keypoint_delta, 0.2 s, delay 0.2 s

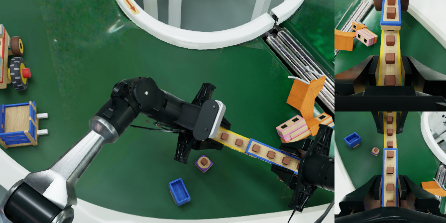R 223 836 298, -47 73 49, 39 -32 86, 31. L 114 850 351, 74 67 -7, -37 31 -88, 31. Camera 1019, 0 90 43, 100 0 0

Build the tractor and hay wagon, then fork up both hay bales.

R500500500513491527488511474 L498499505512487522491506467
